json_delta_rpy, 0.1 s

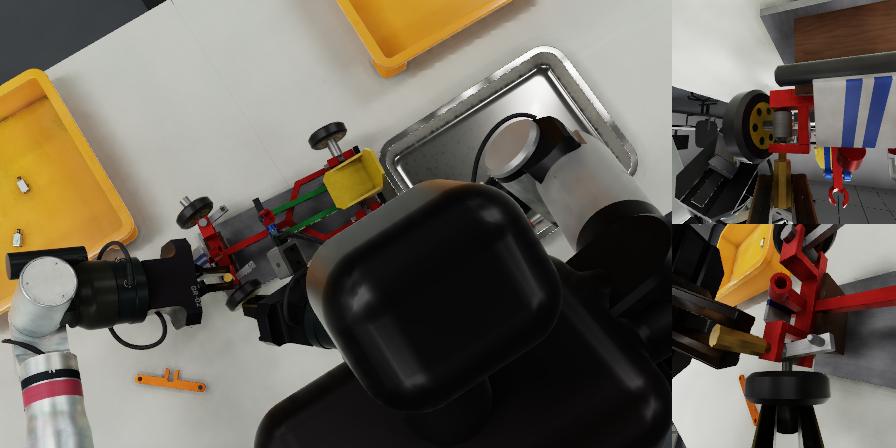R 233 107 89, 56 61 -56, 12 -73 -68, 14. L 285 127 134, -30 -82 -50, 94 -34 0, 12. Camera 89 63 1285, 15 -9 -98, -53 -85 0

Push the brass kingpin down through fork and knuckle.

{"right": {"grip": 0.00}, "left": {"position": {"x": 0.0, "y": 0.0, "z": -0.8}, "grip": 0.00}}
